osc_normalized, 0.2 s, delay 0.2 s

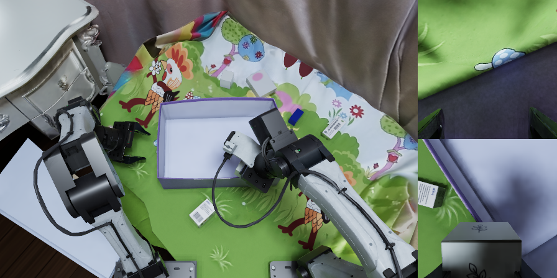R 228 -39 175, 20 31 -93, 85 -52 0, 32. L 346 243 65, 13 -64 -76, 93 -19 32, 67. Camera -33 51 928, 42 0 -91, -1 -100 -1

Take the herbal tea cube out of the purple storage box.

[-0.123, -0.056, -0.267, 0.002, 0.002, -0.134, 0.40, 0.000, 0.000, 0.000, 0.000, 0.000, 0.000, -0.37]
